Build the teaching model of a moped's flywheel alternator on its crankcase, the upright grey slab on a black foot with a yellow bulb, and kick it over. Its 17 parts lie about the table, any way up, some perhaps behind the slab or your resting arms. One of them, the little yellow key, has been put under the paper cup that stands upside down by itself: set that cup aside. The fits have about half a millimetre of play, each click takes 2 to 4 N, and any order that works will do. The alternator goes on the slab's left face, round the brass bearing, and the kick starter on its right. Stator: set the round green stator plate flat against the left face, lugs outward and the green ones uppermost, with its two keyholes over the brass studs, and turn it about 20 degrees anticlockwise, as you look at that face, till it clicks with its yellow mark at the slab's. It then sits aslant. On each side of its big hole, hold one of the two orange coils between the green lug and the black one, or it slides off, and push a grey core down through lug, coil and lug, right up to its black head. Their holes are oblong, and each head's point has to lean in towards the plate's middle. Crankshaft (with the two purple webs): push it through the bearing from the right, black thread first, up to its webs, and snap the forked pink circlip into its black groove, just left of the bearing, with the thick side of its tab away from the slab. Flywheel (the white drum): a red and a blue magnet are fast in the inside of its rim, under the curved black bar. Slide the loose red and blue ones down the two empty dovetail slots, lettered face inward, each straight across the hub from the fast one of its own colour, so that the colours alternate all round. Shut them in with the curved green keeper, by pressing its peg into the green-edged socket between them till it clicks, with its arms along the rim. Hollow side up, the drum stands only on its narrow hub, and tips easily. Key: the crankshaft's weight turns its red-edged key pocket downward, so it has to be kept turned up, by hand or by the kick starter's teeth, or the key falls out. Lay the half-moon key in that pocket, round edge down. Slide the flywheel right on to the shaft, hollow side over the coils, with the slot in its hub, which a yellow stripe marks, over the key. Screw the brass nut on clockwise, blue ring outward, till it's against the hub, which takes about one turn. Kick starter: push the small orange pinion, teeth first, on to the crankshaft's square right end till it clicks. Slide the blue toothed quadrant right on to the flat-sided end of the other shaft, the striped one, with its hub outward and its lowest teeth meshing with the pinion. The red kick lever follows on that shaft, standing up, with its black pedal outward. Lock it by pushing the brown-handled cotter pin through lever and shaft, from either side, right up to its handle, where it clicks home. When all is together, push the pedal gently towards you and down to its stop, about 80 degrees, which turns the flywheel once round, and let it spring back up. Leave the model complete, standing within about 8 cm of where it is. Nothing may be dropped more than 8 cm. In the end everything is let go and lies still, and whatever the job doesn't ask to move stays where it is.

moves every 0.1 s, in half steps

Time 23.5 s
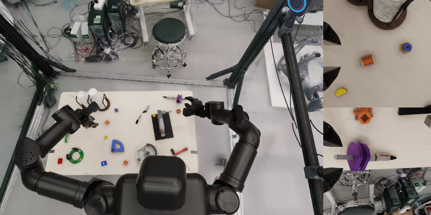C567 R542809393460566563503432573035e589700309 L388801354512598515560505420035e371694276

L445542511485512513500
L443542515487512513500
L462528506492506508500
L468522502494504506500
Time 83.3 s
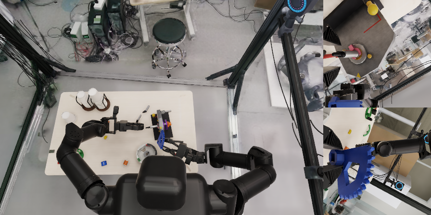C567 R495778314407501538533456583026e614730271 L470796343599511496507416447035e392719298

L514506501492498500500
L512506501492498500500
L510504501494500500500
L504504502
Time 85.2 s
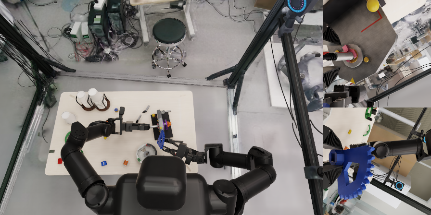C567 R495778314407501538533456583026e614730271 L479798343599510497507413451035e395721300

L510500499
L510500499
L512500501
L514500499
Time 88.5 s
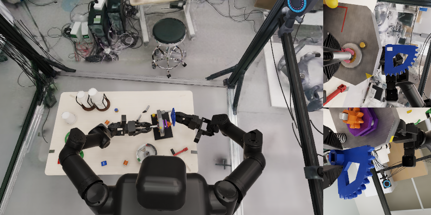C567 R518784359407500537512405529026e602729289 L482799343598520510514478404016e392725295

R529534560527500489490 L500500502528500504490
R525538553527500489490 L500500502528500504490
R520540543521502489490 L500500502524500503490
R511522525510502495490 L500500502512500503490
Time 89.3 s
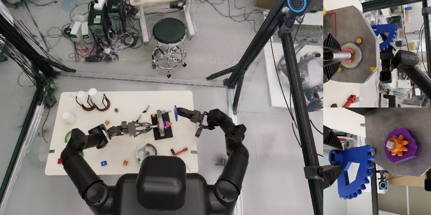C567 R523795371407500537502400505026e585735298 L482799343597520516514507401016e393727295

R502518508506500496490 L500500502510500501490
R496512504504500496490 L500500502512500501490
R488508499504500498490 L500500502516500503490
R482508497 L500498502518500503490
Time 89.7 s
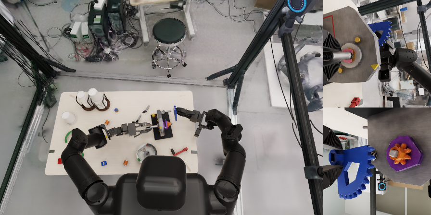C567 R522797372407500537500400502026e582736299 L482799343596520518514517402016e393728295

R484508497504500500490 L500498502518500503490
R486504499 L500498502514500501490
R492502498 L500498502522500503490
R494500500 L500498502534500506490
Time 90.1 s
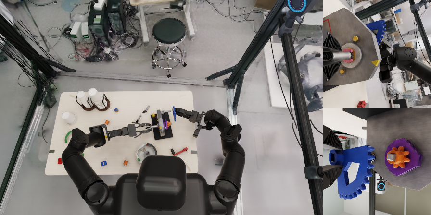C567 R520798371407500537500400500026e581737298 L482799343596519521514532406016e394728295

R496500500 L500498504540500506490
R496500500 L500498504540500504490
L500498504538500504490
L500498504538500506490
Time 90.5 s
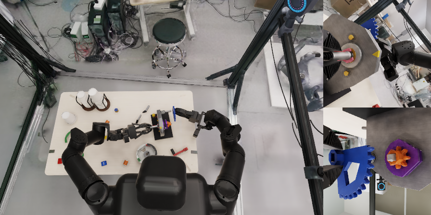C567 R520798371407500537500400500026e581737298 L482799343595517526512558419016e394728295

L500496504540500506490
L502496502540500506490
L502496502538498504490
L500496502538498504490
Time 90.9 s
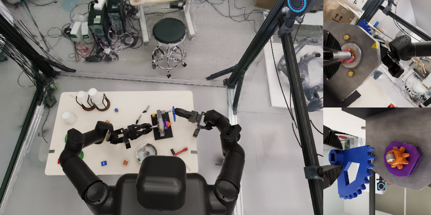C567 R520798371407500537500400500026e581737298 L482799344595513530509579439016e392727294

L500496502540500504490
L500496502540500506490
L502496502538500506490
L502496502538500504490
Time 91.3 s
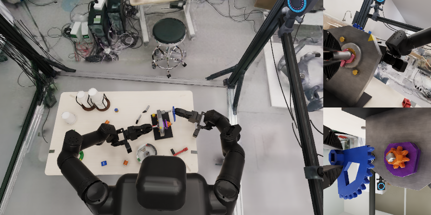C567 R520798371407500537500400500026e581737298 L482798344594508533505593464016e390727292

L500496502538500504490
L500496502538498504490
L500496502540498504490
L500496502540500504490
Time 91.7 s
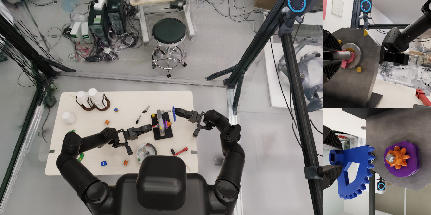C567 R520798371407500537500400500026e581737298 L482798344594502534501600492016e389728291

L500496502538500504490
L500496500538498504490
L500496500524498503490
L500496500506500500490
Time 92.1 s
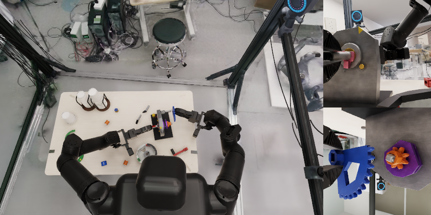C567 R520798371407500537500400500026e581737298 L482798344594498535498599512016e388729289

hold
hold
hold
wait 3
R496500500 L500496502510500501490
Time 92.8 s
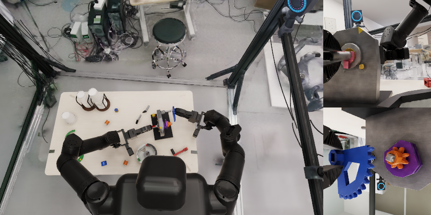C567 R520798371407499537500400500026e581737298 L482798344594498534498599513016e388729289

R492502500500500498490 L500496502518500501490
R492502498 L500498502512500501490
R496498500
R498498500
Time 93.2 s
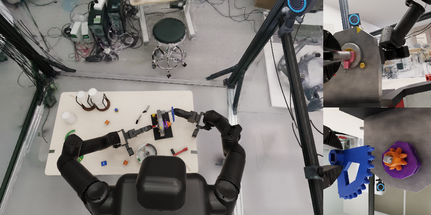C567 R518798371407500537500400500026e582737298 L482798344594497534497598519016e389730289

R496500500
R498500500
R496500500
R496500500
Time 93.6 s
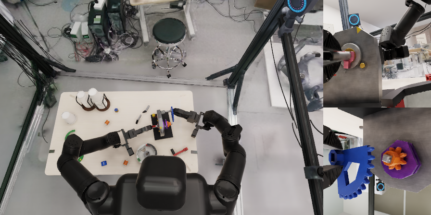C567 R517798371407500537500400499026e582737298 L482798344594496534497598519016e389730289

R496500500
R496502500
R496502500
R494502498
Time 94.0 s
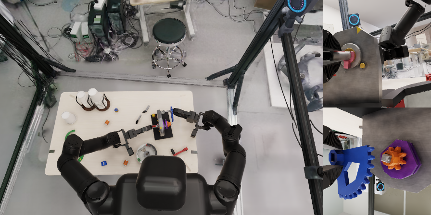C567 R516798371407500537500400499026e583737298 L482798344594496534497598519016e389730289

R494502498
R494502498
R492502498
R488502497
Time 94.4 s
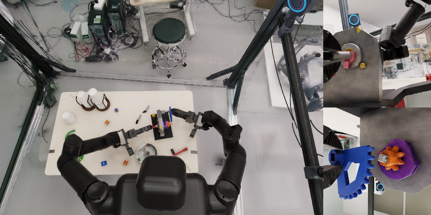C567 R514798371407500537500400499026e583737298 L482798344594496534497598519016e389730289

R486502497
R488502497
R488502497
R488502497
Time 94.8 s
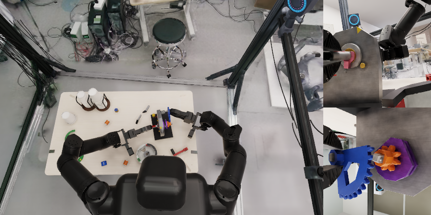C567 R511798370407500537500400499026e583737298 L482798344594496534497598519016e389730289

R490502497
R494502498
R498502498
R498502498
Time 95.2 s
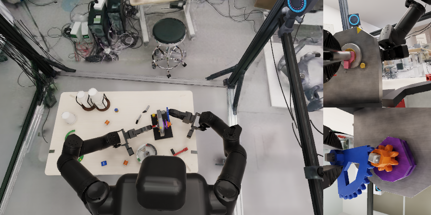C567 R510798370407500537500400499026e583737297 L482798344594496534497598519016e389730289

R496502498
R496502498
R496502498
R496502498
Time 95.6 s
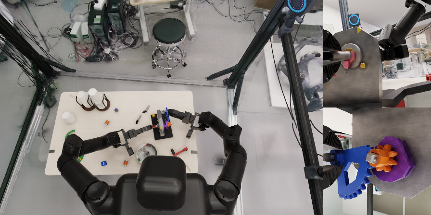C567 R509798370407500537500400499026e584737297 L482798344594496534497598519016e389730289

R494502498
R494502498
R492502498
R494502498
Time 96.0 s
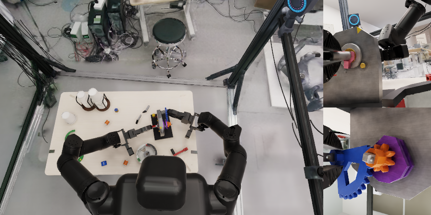C567 R508798370407500537500400499026e584737297 L482798344594496534497598519016e389730289

R494502498
R496502498
R496502498
R496502498
R496502498
R496502498
R496502498
R496502498
R496502498
R496502498498498500516 L502500500500500500515
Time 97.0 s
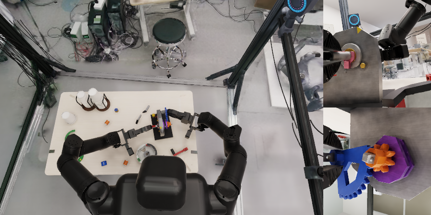C567 R507798370407500537500400500026e584737297 L482798344594496534497598519016e389730289

R496502498498498500516 L502500500500500500515
R496502498500500500514 L500500498500500500513
R498500498500500500507 L498508496498500502506
L498510494
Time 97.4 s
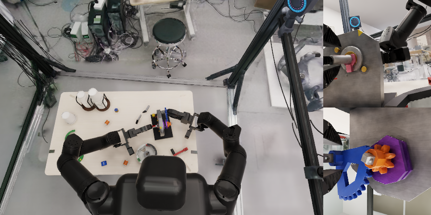C567 R507798370407500537500400500040e583737297 L482796345594495534498598520029e389730289

L498510494
L498510494
L498512496
L498512496
L496512496
R514500493 L471512486
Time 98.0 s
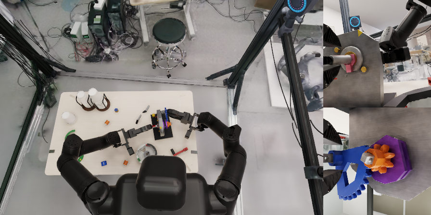C567 R507798369407500537500400500041e584737297 L481796344594495534498598520030e388729289

R529500488 L445512477
R545500480500498494500 L437514475496496508500
R551498475501496490500 L447514477493494510500
R548496471499490480500 L463508482491488518520
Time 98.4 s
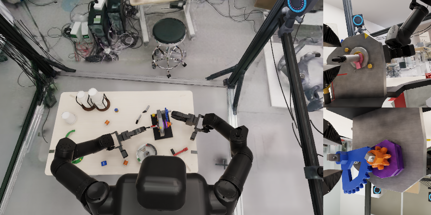C567 R515798364406506534494400501041e592733295 L471797341593500538493598518032e382725283

R538496466498486472500 L473508488489480525520
R532490464498484468500 L479500489486478527515
R528492459498484468500 L479502487484478527506
R524494459498482468500 L471502488486476529500
